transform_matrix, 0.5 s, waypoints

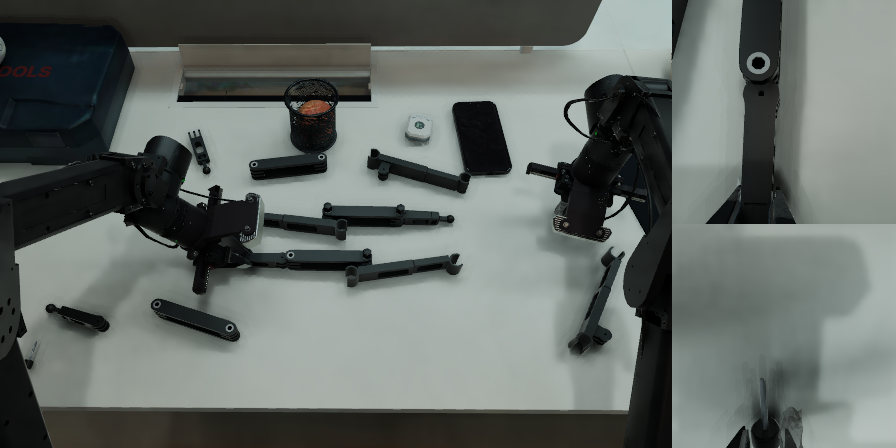R 492 -353 12, 0 0 -100, 27 96 0, 13. L 370 154 24, 2 -59 -80, -100 -4 0, 14. Camera 11 -12 724, 52 4 -85, 6 -100 -1
right matrix: -0.962 0.274 0.000 0.492 0.274 0.962 -0.004 -0.353 -0.001 -0.004 -1.000 0.012; gripper: 0.013
left matrix: 0.029 -0.999 0.021 0.370 -0.804 -0.035 -0.594 0.154 0.594 0.001 -0.805 0.024; gripper: 0.014

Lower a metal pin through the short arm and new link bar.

right matrix: -0.962 0.274 0.007 0.493 0.274 0.962 -0.004 -0.353 -0.008 -0.001 -1.000 0.018; gripper: 0.000
left matrix: 0.028 -0.999 0.025 0.371 -0.806 -0.038 -0.591 0.150 0.592 -0.003 -0.806 0.023; gripper: 0.000
